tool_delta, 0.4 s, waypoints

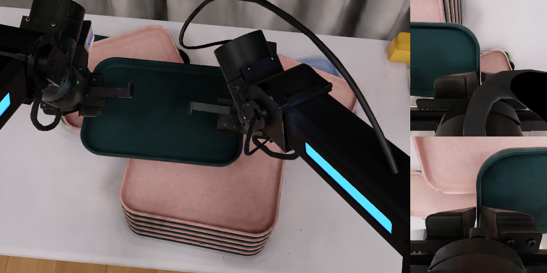R 78 724 388, -6 91 42, -99 -10 9, 6. L -151 725 410, 13 94 31, -99 11 9, 6. Camera 898, 3 90 44, 100 -3 0

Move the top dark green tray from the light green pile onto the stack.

R571442471505496508494 L558443497502498510494
